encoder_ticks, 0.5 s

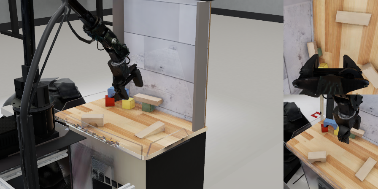R joints -1 2 43 -4 21 -89, 302 -22 100, 41 -6 -91, -91 -2 -41, 56. Camera -483 -834 486, 67 66 -34, 70 -72 -1
2032,2076,2539,2008,2283,1035,56

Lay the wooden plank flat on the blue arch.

2005,2163,2645,1981,1850,1052,56
